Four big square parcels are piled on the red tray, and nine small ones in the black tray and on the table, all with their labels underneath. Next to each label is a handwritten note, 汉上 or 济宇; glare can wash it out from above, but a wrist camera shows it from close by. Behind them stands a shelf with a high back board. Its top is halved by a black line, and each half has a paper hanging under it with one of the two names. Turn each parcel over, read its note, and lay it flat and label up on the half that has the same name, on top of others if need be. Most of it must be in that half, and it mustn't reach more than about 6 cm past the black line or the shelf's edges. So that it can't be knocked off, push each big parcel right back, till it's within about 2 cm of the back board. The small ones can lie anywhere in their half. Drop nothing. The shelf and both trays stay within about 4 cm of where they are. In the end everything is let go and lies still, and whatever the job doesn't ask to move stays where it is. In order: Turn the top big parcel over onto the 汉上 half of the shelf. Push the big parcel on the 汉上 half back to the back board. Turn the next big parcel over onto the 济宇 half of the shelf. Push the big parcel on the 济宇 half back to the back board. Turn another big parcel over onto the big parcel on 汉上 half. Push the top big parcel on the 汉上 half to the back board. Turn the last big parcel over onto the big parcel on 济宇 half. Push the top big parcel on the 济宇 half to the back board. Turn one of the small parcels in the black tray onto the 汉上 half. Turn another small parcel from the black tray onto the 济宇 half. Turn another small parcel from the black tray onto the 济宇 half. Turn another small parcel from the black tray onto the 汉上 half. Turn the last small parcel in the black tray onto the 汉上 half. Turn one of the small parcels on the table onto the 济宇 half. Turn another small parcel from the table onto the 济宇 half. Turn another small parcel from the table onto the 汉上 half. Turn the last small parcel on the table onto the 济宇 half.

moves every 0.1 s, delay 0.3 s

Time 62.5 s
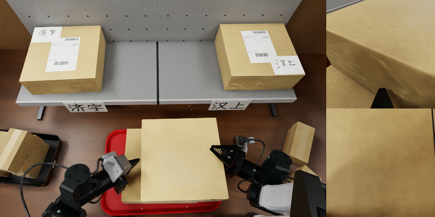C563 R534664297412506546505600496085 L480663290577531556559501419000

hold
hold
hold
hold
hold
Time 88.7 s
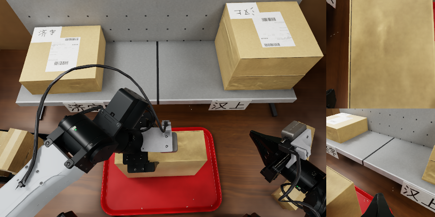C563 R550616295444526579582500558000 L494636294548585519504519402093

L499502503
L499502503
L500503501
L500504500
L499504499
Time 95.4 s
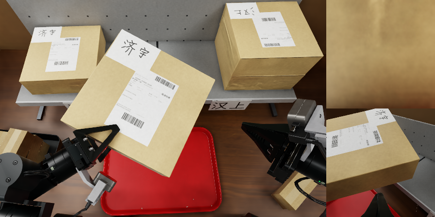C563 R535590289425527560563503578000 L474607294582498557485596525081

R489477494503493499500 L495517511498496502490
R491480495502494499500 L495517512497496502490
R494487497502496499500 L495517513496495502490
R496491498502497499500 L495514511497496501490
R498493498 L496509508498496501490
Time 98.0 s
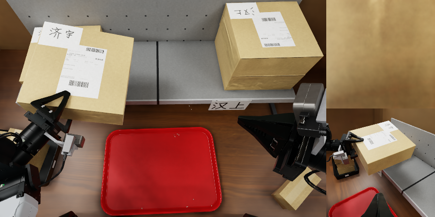C563 R529578287418526551553500585000 L437618320551503586483598507081

L450487531497502490490
L451488531497503490490
L464493524498504493490
L476498517500505495490
L492504507501506497490
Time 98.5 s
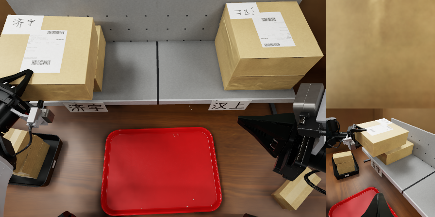C563 R529578287418526551553500585000 L411618336543502590495600500081

L500509503501506498490
L504507500500505499490
L506507498499505498490
L506506498499504498490
L505505498499504498490
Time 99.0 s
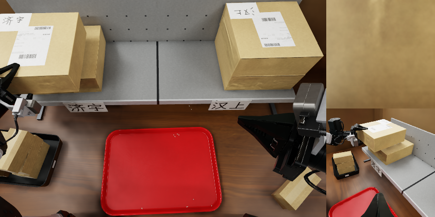C563 R529578287418526551553500585000 L401622342543500590499600500081

L505503498498503498490
L505502498498503498490
L505502498499503498490
L505501498499503498490
L505501498499503498490
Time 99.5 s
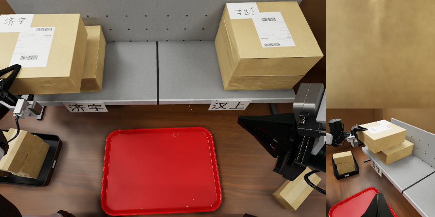C563 R529578287418526551553500585000 L402623342544500590499600501081

L503501499
L502501499
hold
hold
hold
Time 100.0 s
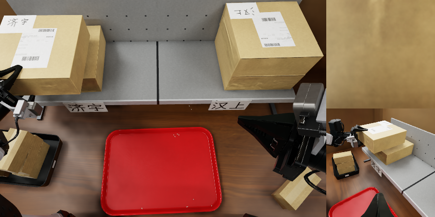C563 R529578287418526551553500585000 L403623342547500589500600500081

hold
L500503500
L500506500
L499506501
L499507501
L500507500
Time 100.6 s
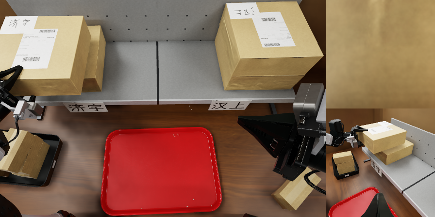C563 R529578287418526551553500585000 L403624341547500588501600500081

L500506500
L500507500
L499507501
L499506500
L499507500
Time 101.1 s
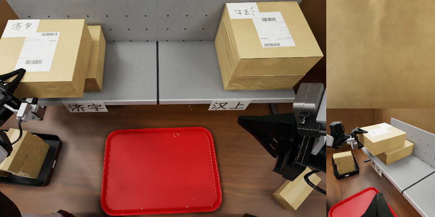C563 R529578287418526551553500585000 L403627341547500588501600500081

L500509500
L500510500
L499512500
L499515501
L499516501
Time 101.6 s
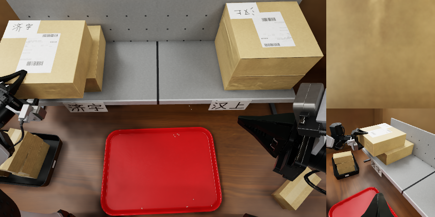C563 R529578287418526551553500585000 L403628341547499588500600501081

L499516501
L499515500497499499490
L499515500497499499490
L499515500497499499490
L499515500497499499490
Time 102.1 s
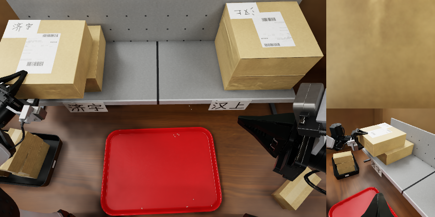C563 R529578287418526551553500585000 L403629341548498588500600503081

L499515500497499499490
L500500500500500500490
hold
L500500500
hold
L500501500499500500514
L500502500499500500514
L500503500498500499512
L500502500498500499500
L500502499495496499500
L500501498493493499500
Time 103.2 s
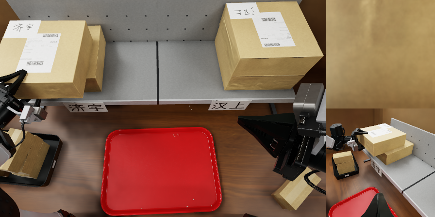C563 R529578287418526551553500585000 L403629341547499588500600502093

L500499498491487501500
L499499498490484503500
L497498498489481505500
L496498498488480506500
L496498498487481507500
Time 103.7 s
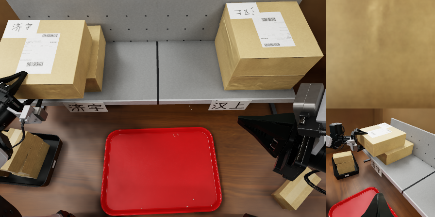C563 R529578287418526551553500585000 L403630339543506590503600492094

L495497499486482507500
L495496500484485507500
L495496499482487507500
L495494496484491506500
L494493493486493506500
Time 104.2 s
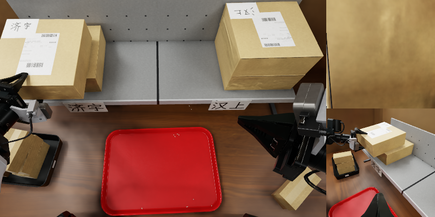C563 R529578287418526551553500585000 L404630337523526594503596472094

L496485492491494506500
L498477493496495507500
L504469495503493508500
L510462496508492510500
L512463504509493508500
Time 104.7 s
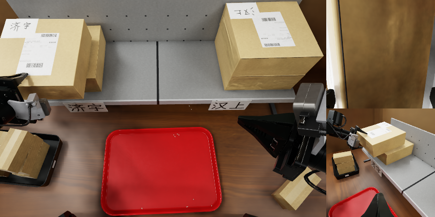C563 R529578287418526551553500585000 L404629333516546587504588453094

L509472510508493505500
L503485519504494501500
L500491524502495500500
L498492529501496499500
L498484532503497500500
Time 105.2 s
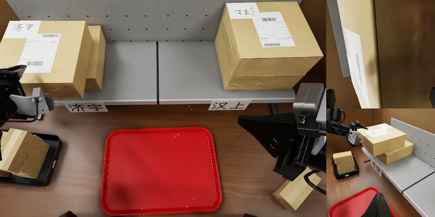C563 R529578287418526551553500585000 L407620335507541591497591459094

L499479532505497501500
L499478531505497501500
L500479528505498500500
L500478526505498500500
L500478523505498500500
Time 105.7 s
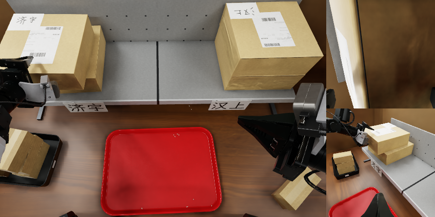C563 R529578287418526551553500585000 L407624345506544590498590456094

L501478520505498500500
L501478515505498500500
L502478511505499500500
L503477505505499500500
L503477501505499501500
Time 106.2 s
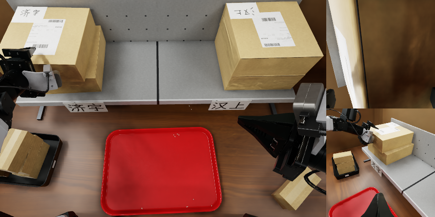C563 R529578287418526551553500585000 L406624353505545589498590456094

L504472486505499501500
L504469470505499501500
L505466462506499501500
L505468461506500501500
L505478474505501501500
L505486486503502500500
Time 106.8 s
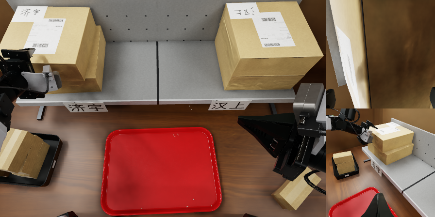C563 R529578287418526551553500585000 L407621349504545589499590455094

L504490494
L504490495
L503489496
L503489496
L503489497
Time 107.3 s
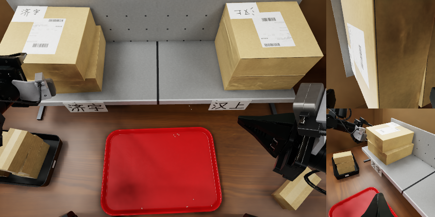C563 R529578287418526551553500585000 L407617342504542590499591458094

L502490498
L501493499
L500496500
L500496500
L499496500
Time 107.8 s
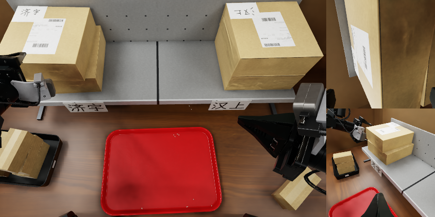C563 R529578287418526551553500585000 L408616341505541591498591459094

L499496500
L499496500
L500496501
L500496501
L500497501
L500498500
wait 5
L495503492496495495500
L490507484491491490500
L480512470484481482500
L472515460479474477500
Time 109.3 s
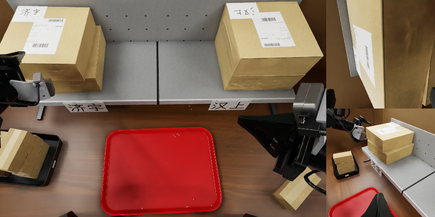C563 R529578287418526551553500585000 L408615341505541591498591460094

L466517454476467474500
L464517454476464473500
L463521456476462473500
L463528457475461472500
L464530456475460473500
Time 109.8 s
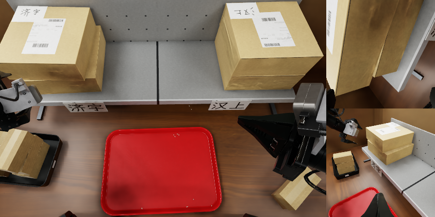C563 R529578287418526551553500585000 L401620324498566575536570439094

L464528455475460474500
L465526456475460475500
L466526457476461476500
L474522469482471483500
L481517480487480489500
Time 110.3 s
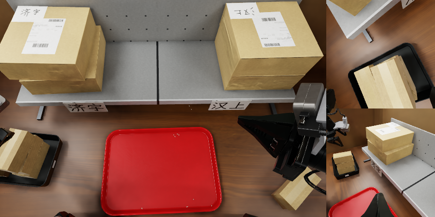C563 R529578287418526551553500585000 L389628303498590544585525453094

L490511490492489495500
L494509495495494497500
L496509497496497498500
L497509497496499498500
L497509497496500498500
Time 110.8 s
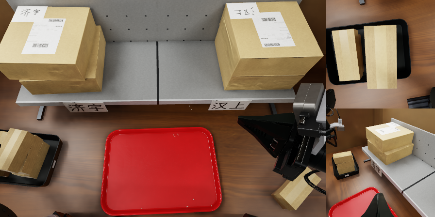C563 R529578287418526551553500585000 L381632294504596528598502480094

L497509497496500498500
L497508498497500499500
L498505498
L500503498
L500503499
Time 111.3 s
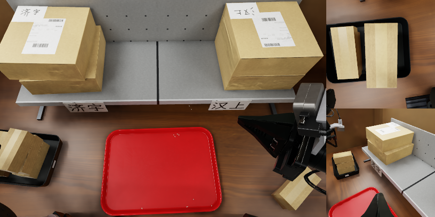C563 R529578287418526551553500585000 L381633293504596526598500482094

L501503500
L501503500
L501502500
L502502499
L501502500
L501502500
L501502500
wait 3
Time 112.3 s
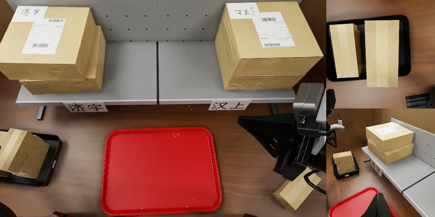C563 R529578287418526551553500585000 L380634293504597525598500482094

hold
L501509505
L502519511
L503536522
L505547530
L509552529
L508552525498498498500
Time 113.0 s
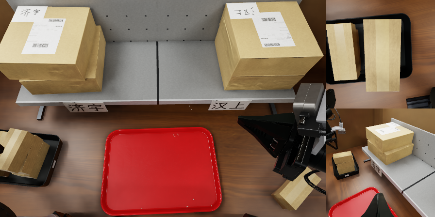C563 R529578287418526551553500585000 L380639294505597525598500482094

L507543517498497498500
L505535513499497499500
L503520508
L503510507
L502504506
